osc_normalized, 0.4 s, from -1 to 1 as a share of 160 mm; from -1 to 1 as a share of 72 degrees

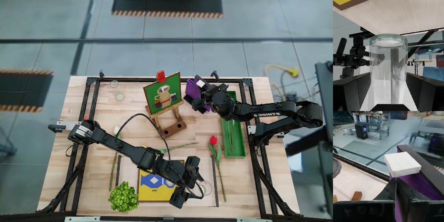R 209 -151 187, 82 51 -26, 53 -85 0, 0. L -259 -119 239, -37 -83 -41, 91 -40 0, 52. Camera -311 7 1040, 42 1 -91, 1 -100 0

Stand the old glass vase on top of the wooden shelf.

[0.000, 0.000, 0.000, 0.000, 0.000, 0.000, 1.00, -0.098, -0.149, -0.222, 0.003, -0.005, -0.009, 0.25]
